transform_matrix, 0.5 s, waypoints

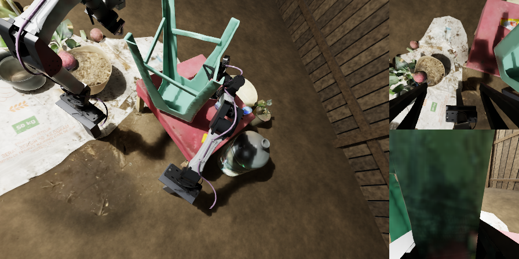R 486 -48 647, -4 100 8, 99 5 -11, 45. L 277 352 682, 48 1 -88, 0 -100 -1, 90. Camera -200 -163 1264, 48 -4 -88, 52 -79 32
right matrix: 0.114 0.993 -0.038 0.486 -0.076 0.047 0.996 -0.048 0.991 -0.111 0.081 0.647; gripper: 0.045
left matrix: 0.879 -0.002 0.477 0.277 -0.008 -1.000 0.010 0.352 0.477 -0.013 -0.879 0.682; gripper: 0.090

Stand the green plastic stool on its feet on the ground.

right matrix: 0.462 0.823 0.331 0.480 -0.294 -0.210 0.933 -0.159 0.837 -0.528 0.145 0.766; gripper: 0.000
